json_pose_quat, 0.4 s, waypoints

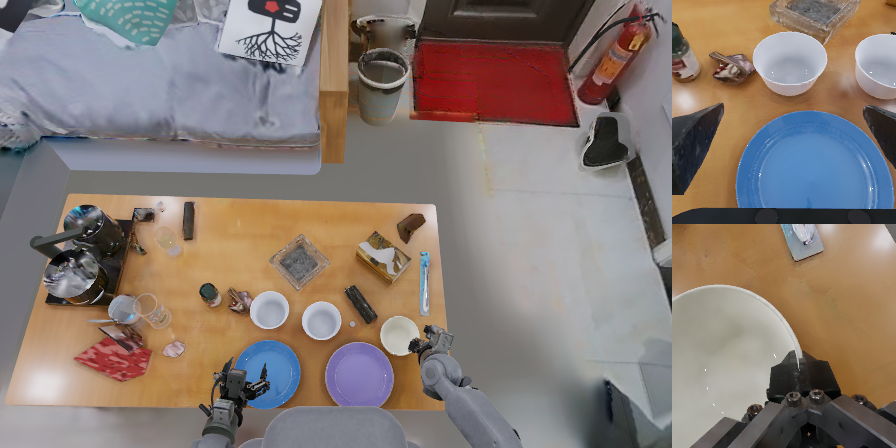R 403 -270 51, 49 2 -87, -26 -95 -17, 4. L 304 218 196, 81 -11 -57, -15 -99 -2, 88. Camera 52 11 1510, 46 -2 -89, 1 -100 2
{"right": {"position": [0.403, -0.270, 0.051], "rotation": [0.050, -0.956, 0.150, -0.249], "gripper": 0.004}, "left": {"position": [0.304, 0.218, 0.196], "rotation": [0.026, 0.884, -0.071, 0.462], "gripper": 0.088}}

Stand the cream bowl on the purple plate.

{"right": {"position": [0.405, -0.270, 0.109], "rotation": [0.052, -0.955, 0.150, -0.251], "gripper": 0.000}}
